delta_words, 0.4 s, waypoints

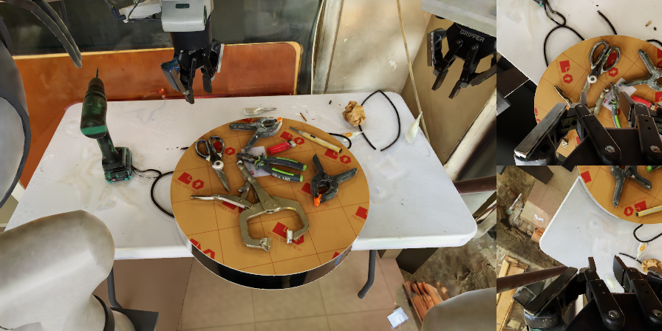R 368 351 504, 0 100 -1, -61 1 79, 31. L -108 401 563, -1 100 -1, 67 1 75, 48. Camera 694, -1 75 66, 100 1 0

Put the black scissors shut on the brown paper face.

R right 0 tipaway 0 close 1 L right 1 near 6 ccw 1 tipright 1 open 1
